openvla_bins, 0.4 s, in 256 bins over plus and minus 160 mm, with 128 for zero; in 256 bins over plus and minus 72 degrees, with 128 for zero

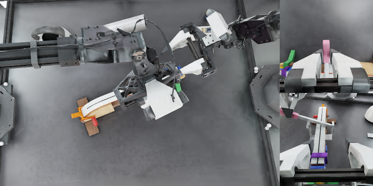R 83 -85 689, -91 41 10, -38 -89 24, 59. L 33 31 638, 18 55 82, -89 45 -10, 12. Camera 782, 0 -26 -97

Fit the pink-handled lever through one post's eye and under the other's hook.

128 128 128 128 128 128 243 126 124 131 128 128 128 0
